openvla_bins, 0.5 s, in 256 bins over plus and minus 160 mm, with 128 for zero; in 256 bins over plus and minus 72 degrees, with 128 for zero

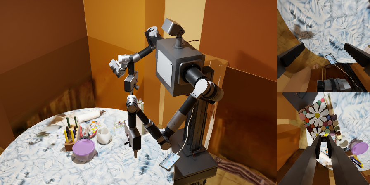R -51 20 1873, -1 82 57, -33 53 -78, 10. L -32 320 1473, 1 84 55, -33 -52 79, 82. Camera 1386, 0 -83 -56

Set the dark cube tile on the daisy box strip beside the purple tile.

165 151 118 128 98 108 0 128 128 128 128 128 128 255
